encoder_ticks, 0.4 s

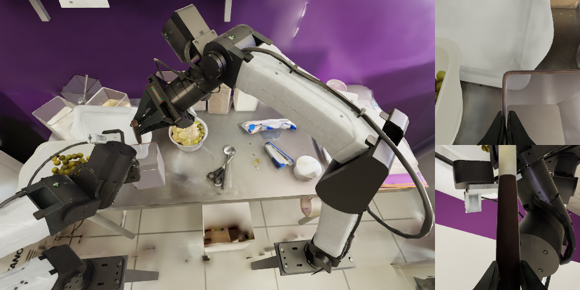R joints 45 112 119 -60 -52 112, 233 110 310, -29 82 -49, -81 -48 -32, 17. L joints -41 59 34 -24 -35 -35, 265 207 128, 77 9 -63, 12 -99 1, 5. Camera -23 -9 623, 54 -8 -84, -8 -100 4
2558,3324,3407,1363,1457,3325,17,1578,2722,2429,1772,1645,1647,5

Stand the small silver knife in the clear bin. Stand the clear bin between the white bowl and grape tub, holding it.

2554,3322,3405,1367,1488,3322,0,1581,2728,2439,1754,1656,1652,0
